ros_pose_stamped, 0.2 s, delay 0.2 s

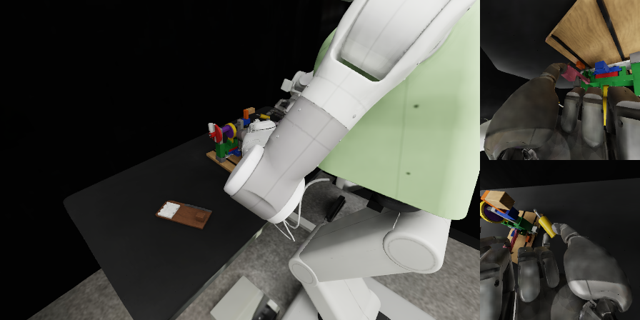R 449 -196 139, 84 41 -35, 54 -74 41, 15, tips -42 -84 194, -41 -106 195, -24 -79 96, -4 -83 91, 16 -88 80. L 386 -12 78, 18 -30 -93, 97 -11 22, 25, tips -43 78 196, -44 112 197, -25 76 99, -5 79 94, 14 82 85. Camera -67 610 564, 53 -62 -57, -76 -65 0
right_pose: {position: {x: 0.4488, y: -0.1956, z: 0.1395}, orientation: {x: -0.739, y: -0.361, z: -0.568, w: 0.003}}
right_gripper: {position: 0.0148}
right_thumb: {thumb_x: -0.0419, thumb_y: -0.0840, thumb_z: 0.1940}
right_index: {index_x: -0.0411, index_y: -0.1061, index_z: 0.1949}
right_middle: {middle_x: -0.0239, middle_y: -0.0786, middle_z: 0.0961}
right_ring: {ring_x: -0.0043, ring_y: -0.0827, ring_z: 0.0908}
right_little: {little_x: 0.0163, little_y: -0.0883, little_z: 0.0796}
left_pose: {position: {x: 0.3861, y: -0.0117, z: 0.0782}, orientation: {x: 0.743, y: 0.645, z: -0.031, w: 0.178}}
left_gripper: {position: 0.0251}
left_thumb: {thumb_x: -0.0433, thumb_y: 0.0776, thumb_z: 0.1959}
left_index: {index_x: -0.0435, index_y: 0.1121, index_z: 0.1965}
left_middle: {middle_x: -0.0248, middle_y: 0.0763, middle_z: 0.0994}
left_ring: {ring_x: -0.0047, ring_y: 0.0787, ring_z: 0.0942}
left_little: {little_x: 0.0141, little_y: 0.0822, little_z: 0.0845}

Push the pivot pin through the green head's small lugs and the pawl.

right_pose: {position: {x: 0.4429, y: -0.1262, z: 0.0716}, orientation: {x: -0.639, y: -0.550, z: -0.538, w: -0.014}}
right_gripper: {position: 0.0000}
right_thumb: {thumb_x: -0.0420, thumb_y: -0.0839, thumb_z: 0.1941}
left_pose: {position: {x: 0.3859, y: -0.0117, z: 0.0780}, orientation: {x: 0.743, y: 0.645, z: -0.031, w: 0.178}}
left_gripper: {position: 0.0000}
left_thumb: {thumb_x: -0.0433, thumb_y: 0.0775, thumb_z: 0.1959}
left_index: {index_x: -0.0436, index_y: 0.1124, index_z: 0.1966}
left_ring: {ring_x: -0.0048, ring_y: 0.0788, ring_z: 0.0941}
